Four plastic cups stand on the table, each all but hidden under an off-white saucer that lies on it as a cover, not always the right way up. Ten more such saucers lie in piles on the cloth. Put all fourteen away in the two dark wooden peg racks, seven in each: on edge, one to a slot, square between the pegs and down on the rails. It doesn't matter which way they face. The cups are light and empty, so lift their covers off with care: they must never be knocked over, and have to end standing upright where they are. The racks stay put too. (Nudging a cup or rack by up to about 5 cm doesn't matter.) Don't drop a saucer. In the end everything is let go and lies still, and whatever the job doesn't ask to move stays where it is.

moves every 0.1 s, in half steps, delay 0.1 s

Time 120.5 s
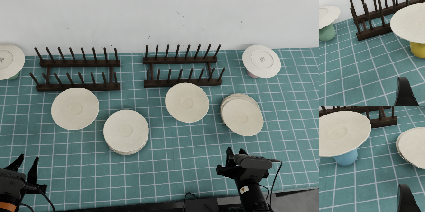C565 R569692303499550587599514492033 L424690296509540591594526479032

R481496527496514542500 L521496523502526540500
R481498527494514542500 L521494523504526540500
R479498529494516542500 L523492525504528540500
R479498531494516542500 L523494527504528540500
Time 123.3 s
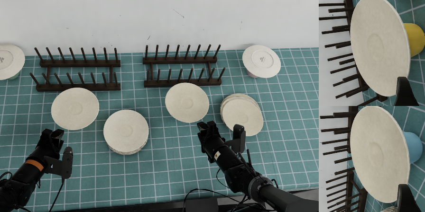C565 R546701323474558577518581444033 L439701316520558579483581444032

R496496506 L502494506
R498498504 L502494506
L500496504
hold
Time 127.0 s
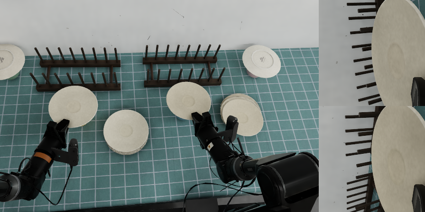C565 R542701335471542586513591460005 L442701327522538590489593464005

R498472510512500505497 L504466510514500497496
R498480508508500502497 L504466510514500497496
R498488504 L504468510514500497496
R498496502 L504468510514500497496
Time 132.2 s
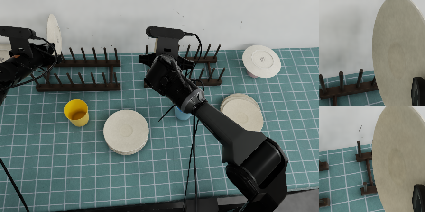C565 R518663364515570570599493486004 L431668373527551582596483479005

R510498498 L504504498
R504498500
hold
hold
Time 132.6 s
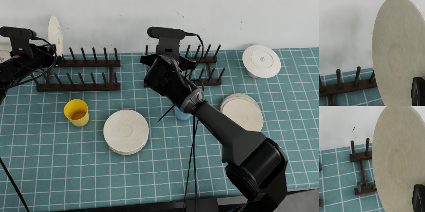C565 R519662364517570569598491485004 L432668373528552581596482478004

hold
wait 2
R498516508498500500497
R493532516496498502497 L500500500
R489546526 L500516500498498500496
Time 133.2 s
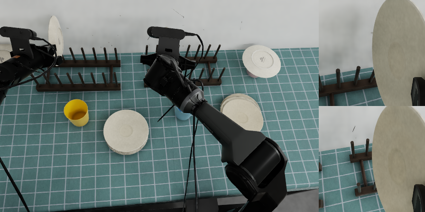C565 R519664364517570569598490485004 L432668373528552581596482478004

R483552533 L500534500494498500496
R480554539500498500497 L500550500492498502496
R478552543502498496497 L498560502490498506496
R478554545502498494497 L498566504490498508496
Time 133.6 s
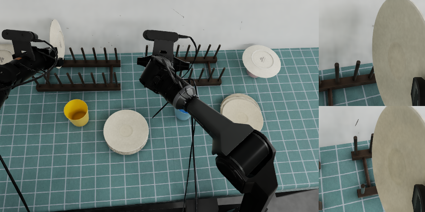C565 R516673369518571568598489486004 L432674373528555579596480480004

R478556543 L500566504490500508496
R480562541502498496497 L498570504490500508496
R482562537502500496497 L498570502492500508496
R489544528 L498550500494500506496
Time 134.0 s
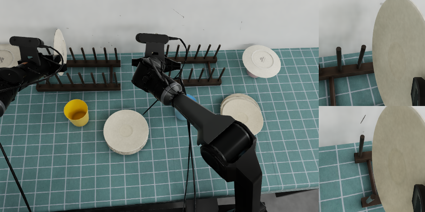C565 R513684375521570568598485486004 L431685374526560575596481481004

R491538520 L500544500494500506496
R493534518502498500497 L500540500494500506496
R493534518 L502540500496500506496
R495528516 L502534500496500504496
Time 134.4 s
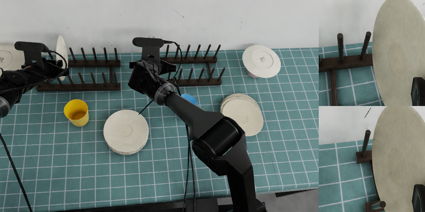C565 R511691378521570568598483486004 L431691374525563573597482482004

R497524512502500500497 L502530498
R500518510 L502526498496502504496
R500516508 L502524498
R500516508 L502522498
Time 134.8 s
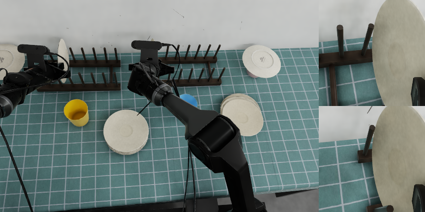C565 R511695379522569569598483486004 L431695375525564572597482483004

R500518506 L502522498498502504496
R500520506 L502520498
R502518504 L502518496496500504496
R504512502 L502514496
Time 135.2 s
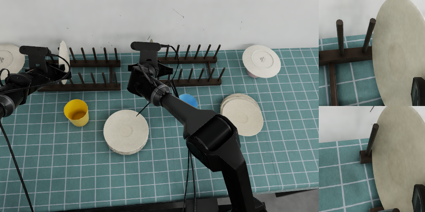C565 R510697380522569569598484486004 L431697375525565572597482483004

R504508502 L502510494
R506506500 L502506496
R506506500 L502504498
R506506500 L502504498
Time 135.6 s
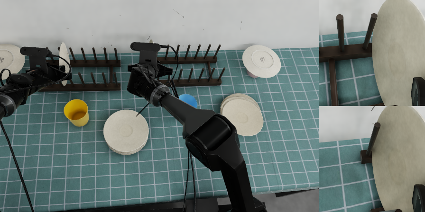C565 R510697380521569569598484486004 L431698375525566571597482483004

R504504500 L502504498
L500504498
L500504498
L498504498
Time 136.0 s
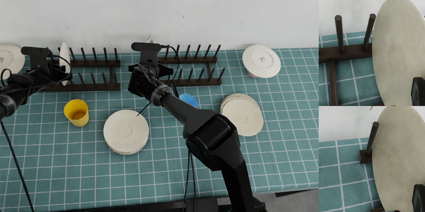C565 R511698380521569569598484486004 L431699374524566571597483483004

L500502498
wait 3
R502500500500500500515 L500500500500500500514
R502498500500500500515 L500500500500500500513
R502498500500500500510 L502500500500500500510
hold
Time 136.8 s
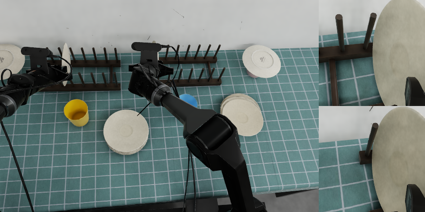C565 R511697380521569570598484486018 L431699374524566571597483483016

hold
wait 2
R495490484 L495490488
R491476472 L491480476
R498464454498502504500 L482470461502502502500
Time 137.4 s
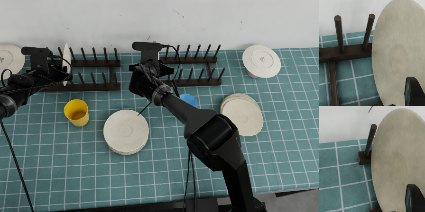C565 R511696380521568570598484486018 L431697373524566572597485482017

R503460438498504506500 L476470451500502506500
R533476439495510516510 L470480455501504514511
R560496447495516524510 L470492463501506520511
R564508459495516526505 L473504471499506520505
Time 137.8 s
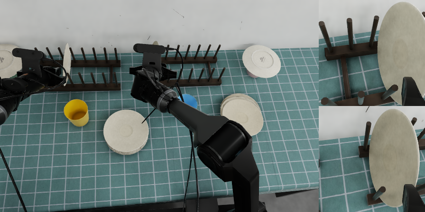C565 R514689370518570569598490484027 L427691367521565573598491480027

R568514467497516530500 L469508479499506524505
R569516469497514530500 L465510482501506528505
R565518471497514530500 L465510486503506528500
R567520471497514530500 L462512488503506528500
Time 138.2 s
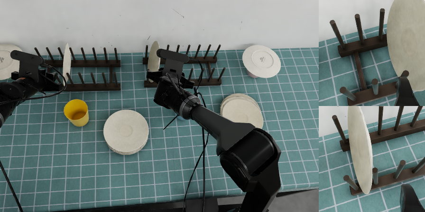C565 R526691365513573567597505476027 L423692364515567572597505476032

R570520467499516532500 L462512488503506530500
R567520469499516530500 L462512488503506530500
R568520467499516530500 L462512490503506532500
R570520467501514528500 L462510490503506532500
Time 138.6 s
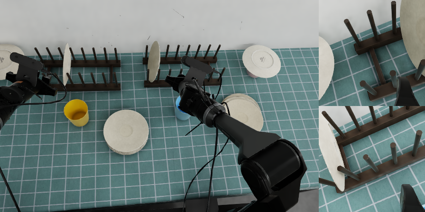C565 R538693359506575565592521467027 L419693363507568573594521472032

R566518467501514526500 L462510490503506530500
R566520465501514528500 L462510490503506532500
R568520463501514528500 L462510490503506532500
R564520465501514528500 L464510490503506530500
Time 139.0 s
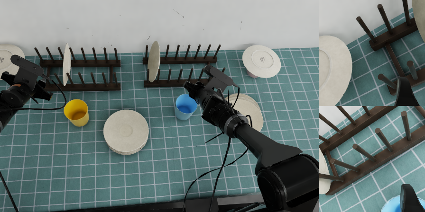C565 R549696354501575566585533460027 L414694362500567574588535469032

R562520463503516528500 L462510490501506530500
R562520459503516528500 L460510490501508532500
R558520459503516526500 L462508492501506530500
R558520457503516526500 L462508490503506532500
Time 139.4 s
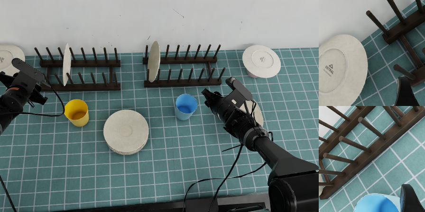C565 R561699346495574567574548452027 L409695361492565576578552464032

R560520455503518528500 L462508490502506534500
R552518458503516526500 L464508490503506530500
R550518454503518526500 L462508490501508532500
R552518450505518526500 L460510490501508532500
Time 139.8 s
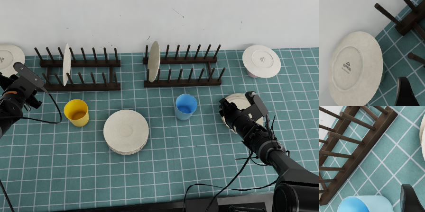C565 R571702339492572569561559446027 L404696359484561577566565462032

R546516454505518524500 L464510490501506528500
R544518452505518524500 L462512490501506530500
R546518446505520526500 L462514490501506534500
R538516454503518524500 L466514491499506530500
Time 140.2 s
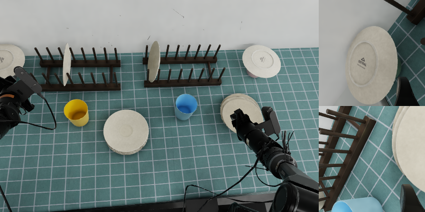C565 R580704330491569572545568441027 L399695358478557579552576461032

R536516452505520524500 L464514490499506532500
R538518450505520526500 L462516488499508532500
R530520455503518522500 L466516491499506528500
R522522459501514520500 L470514491499506526500
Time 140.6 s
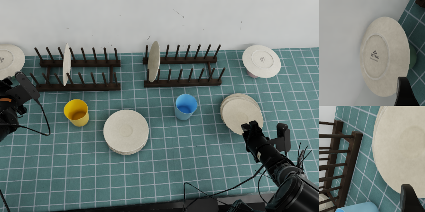C565 R587706322492565576528574439027 L394696357473552581536584459032

R520520463501514518500 L474514491499506522500
R520518465501512518500 L474514491499504520500
R513516471501510516500 L478514491499504518500
R507514478501506512500 L482514493497502514500
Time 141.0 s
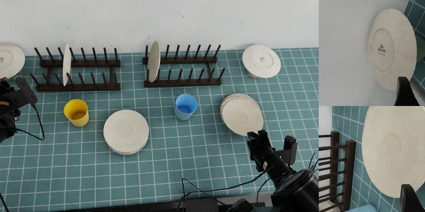C565 R591708317492563577516577438027 L391696357470547583525588459032

R503512482500506510500 L484512493497502512500
R503512484500506508500 L486512493498502510500
R503512484500506510500 L484514491498500510500
R503512484502504510500 L484514491498500510500
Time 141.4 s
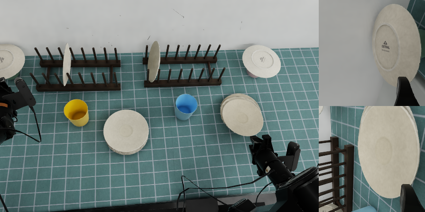C565 R592709314493563578511578438027 L389696356468545583519589459032

R503512484502504510500 L484514491498500510500
R501510488502504508500 L486514493498500508500
R498508492500502506500 L490514494
R496506496 L492514494
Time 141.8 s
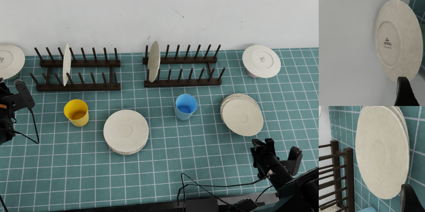C565 R593709313493562578507579439027 L388696356467544584515590459032

R494506498 L494514494
R494506498 L494514494
R496506500 L494514494
R496506500 L494512496
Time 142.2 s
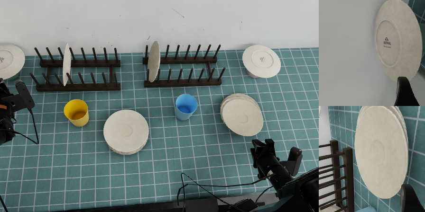C565 R593710312493562578507579438027 L388697356467544583515590458032

R496504500 L496506498
R496502500
hold
hold
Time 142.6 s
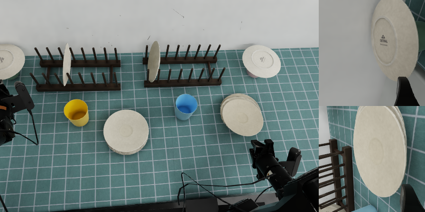C565 R592710312492562578506578438027 L387698355466545583515590458032

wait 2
L496510506506500502500
L491518512510498504500
L489526518516498507500
L489526522518498507500
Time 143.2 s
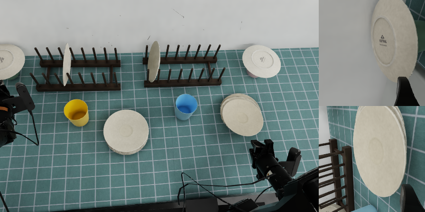C565 R592710312492562578506579438027 L386701357465541584512591461032

L491526524520500505500
L493524526520500505500
L491518534520500503500
L490512540520502503500
